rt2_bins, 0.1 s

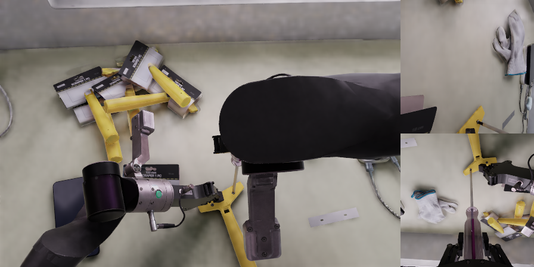R 362 -49 228, 33 -1 -95, -2 100 -2, 29. L 341 -19 21, 13 -73 -68, 11 -67 74, 0. Camera 115 30 837, 41 -3 -91, -7 -100 0

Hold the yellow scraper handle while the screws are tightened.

0 129 128 129 128 129 139 255 129 128 129 128 127 129 255
